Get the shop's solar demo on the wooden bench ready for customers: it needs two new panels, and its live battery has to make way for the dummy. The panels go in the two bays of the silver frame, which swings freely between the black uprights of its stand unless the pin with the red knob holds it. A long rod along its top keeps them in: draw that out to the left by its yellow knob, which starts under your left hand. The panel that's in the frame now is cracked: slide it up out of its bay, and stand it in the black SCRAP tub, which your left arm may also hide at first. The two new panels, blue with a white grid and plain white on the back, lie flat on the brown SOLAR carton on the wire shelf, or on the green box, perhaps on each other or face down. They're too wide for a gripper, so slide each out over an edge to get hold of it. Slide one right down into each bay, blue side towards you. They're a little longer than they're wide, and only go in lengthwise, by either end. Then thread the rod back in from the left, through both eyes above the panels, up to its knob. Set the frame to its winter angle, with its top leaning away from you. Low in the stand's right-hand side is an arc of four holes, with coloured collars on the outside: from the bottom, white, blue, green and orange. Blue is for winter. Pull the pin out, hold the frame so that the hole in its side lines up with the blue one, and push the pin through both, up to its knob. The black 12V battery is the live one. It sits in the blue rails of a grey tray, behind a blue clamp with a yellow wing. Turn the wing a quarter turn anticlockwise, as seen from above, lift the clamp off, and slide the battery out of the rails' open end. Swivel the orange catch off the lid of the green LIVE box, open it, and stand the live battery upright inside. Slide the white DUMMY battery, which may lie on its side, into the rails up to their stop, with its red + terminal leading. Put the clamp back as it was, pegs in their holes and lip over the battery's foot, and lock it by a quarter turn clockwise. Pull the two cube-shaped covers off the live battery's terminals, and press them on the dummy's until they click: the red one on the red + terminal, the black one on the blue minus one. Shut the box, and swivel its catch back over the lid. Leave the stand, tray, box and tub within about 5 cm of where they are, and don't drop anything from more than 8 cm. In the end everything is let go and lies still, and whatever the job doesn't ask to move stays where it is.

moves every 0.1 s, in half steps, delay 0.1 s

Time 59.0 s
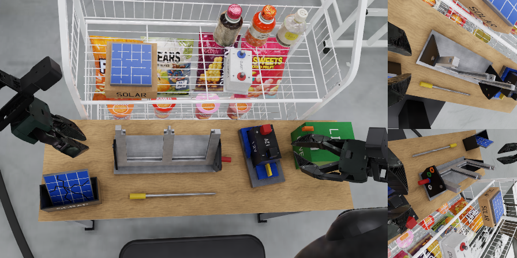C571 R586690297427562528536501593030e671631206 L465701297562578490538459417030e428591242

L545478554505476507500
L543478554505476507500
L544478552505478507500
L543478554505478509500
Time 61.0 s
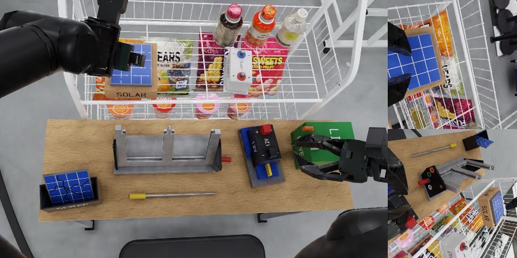C571 R586690297427562528536501593030e671631206 L485692351519586547597490478030e442585261

L496500544505480507500
L491504551505474509500
L504502541503482506500
L497508532497486506500
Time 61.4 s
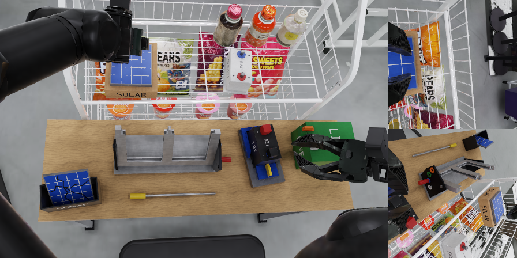C571 R586690297427562528536501593030e671631206 L486691362506585552600496495030e448588267

L493514530494486503500
L496512528494488503500
L492516517492494503500
L497518508488498501500
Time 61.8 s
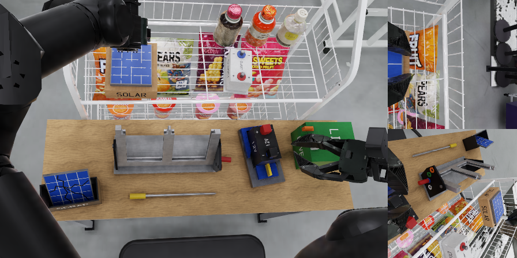C571 R586690297427562528536501593030e671631206 L485694368499587549600499505030e457590273

L496518504488498501500
L491516505490498501500
L492518503490498501500
L492516503490498501500
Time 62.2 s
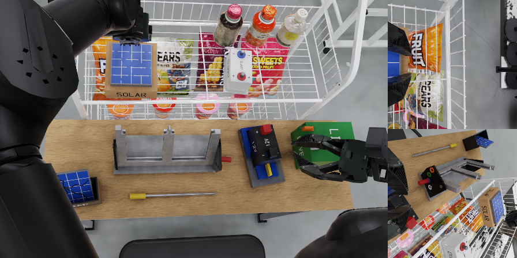C571 R586690297427562528536501593030e671631206 L486697369499591542600499506030e464592276

L494514501492500499500
L494508501
L492504499
L498504498
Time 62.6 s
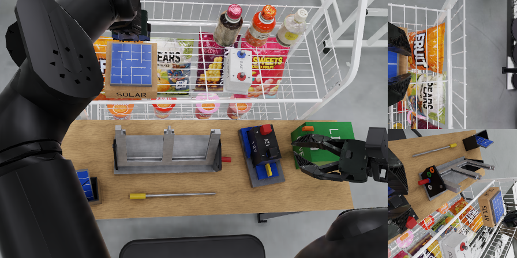C571 R586690297427562528536501593030e671631206 L485699370499592538600499506030e469595278

L498504496
L498502496
L498502498
hold
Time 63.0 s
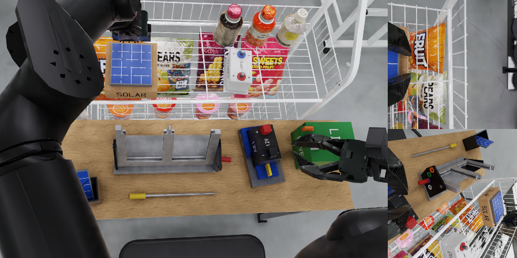C571 R586690297427562528536501593030e671631206 L485699370499593538600499506030e469595278

hold
hold
hold
L500510498498500502500
L500520498
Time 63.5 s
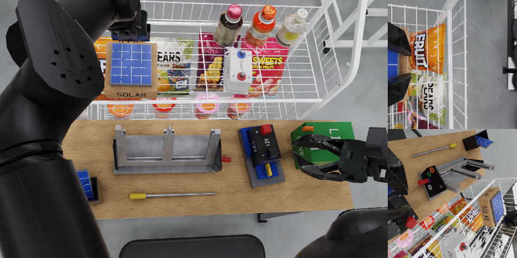C571 R586690297427562528536501593030e671631206 L485699370498593538600499506030e469595278

L501516494
L497506492496500500500
L498498480492500499500
L501498470490500501500
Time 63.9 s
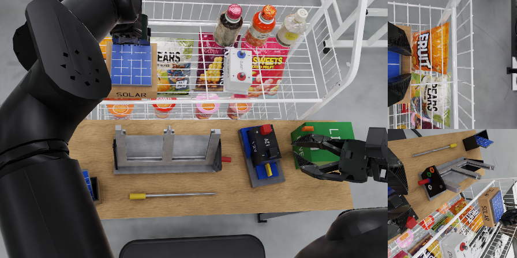C571 R586690297427562528536501593030e671631206 L485702368498593536600500506030e470596279

L500498480492500499500
L502500480492500499500
L502500476492500499500
L502502474492500499500
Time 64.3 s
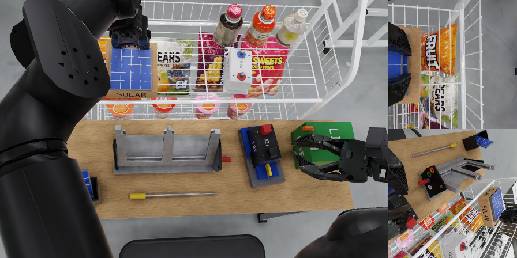C571 R586690297427562528536501593030e671631206 L485701364498595530600500506030e470595279

L502502482494500499500
L502504482494500499500
L502504480494500499500
L502504478494500499500
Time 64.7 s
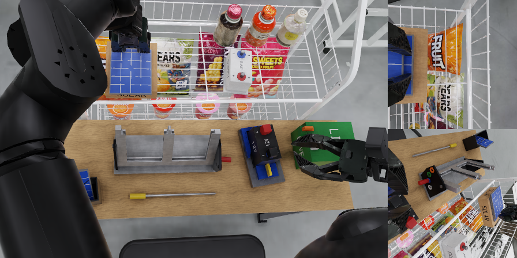C571 R586690297427562528536501593030e671631206 L485701361498596527600500506030e470594279

L502504478492502499500
L502504478492502499500
L501504486
L501504490
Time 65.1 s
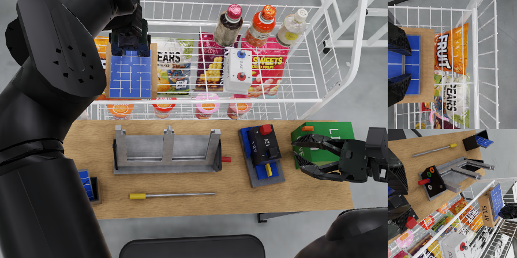C571 R586690297427562528536501593030e671631206 L485701358499597524600500506030e469594278

L501504492
L501504494
L501504494
L501504494
L501504494
L500504496
L500504496
L500504496
L500504496
L500504496
L500502496
L500502496
L500502496
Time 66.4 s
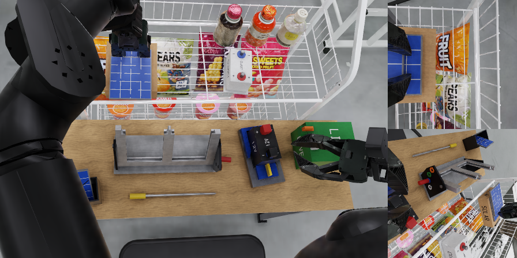C571 R586690297427562528536501593030e671631206 L485701358499597523600500506030e469594278

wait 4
L500482502512498501500
L497462506524498500500
L504456500529494493500
L518456500529488487500
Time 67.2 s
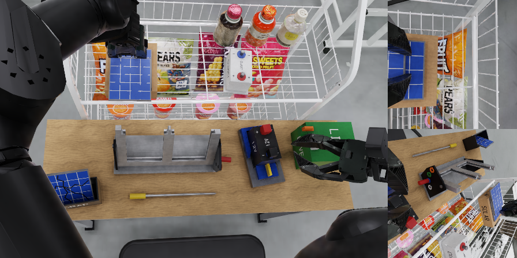C571 R586690297427562528536501593030e671631206 L483698357498595532600500508031e459591273

L517472485526480482500
L516478483526476480500
L514484477524476480500
L514486475524476480500
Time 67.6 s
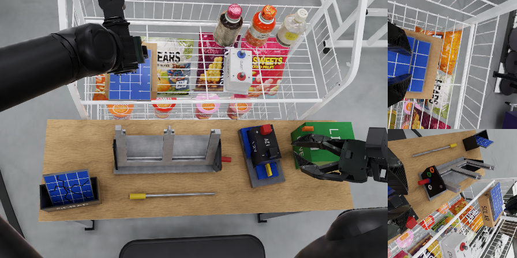C571 R586690297427562528536501593030e671631206 L485694353502587549596486522031e443591262

L512486479524476480500
L510488479524476478500
L510486479524474478500
L508486477524474480500
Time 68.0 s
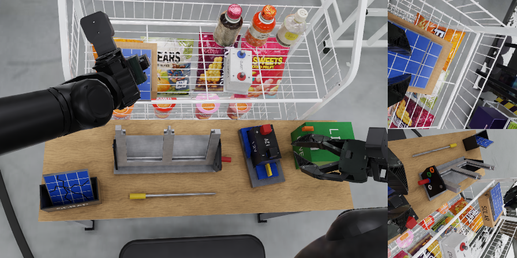C571 R586690297427562528536501593030e671631206 L486693348504579561589470534031e436596254

L508486477524474480500
L506488476524474480500
L506488478524474480500
L506490478524476480500
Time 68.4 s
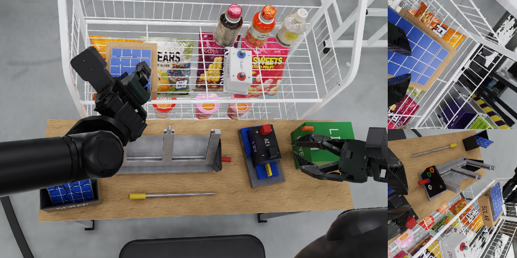C571 R586690297427562528536501593030e671631206 L487692342500566575575450544031e434605248

L506488478524476480500
L504490476522474480500
L504488478524474480500
L504488478524474480500
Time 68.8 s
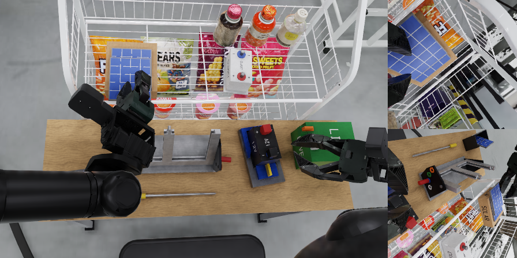C571 R586690297427562528536501593030e671631206 L488691336495553584558433546031e437616247

L502492476522474480500
L502490478524472480500e538578479
L500490480524472480500e539596447
L494494477522472480500
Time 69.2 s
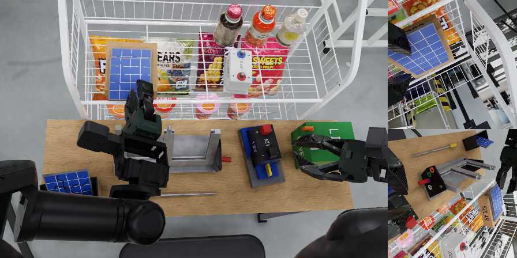C571 R586690297427562528536501593030e671631206 L491689331486540591539418542031e444631244

L486496475522470480500
L488496475524470480500e560592409
L486500473522468482500
L486498473522468482500
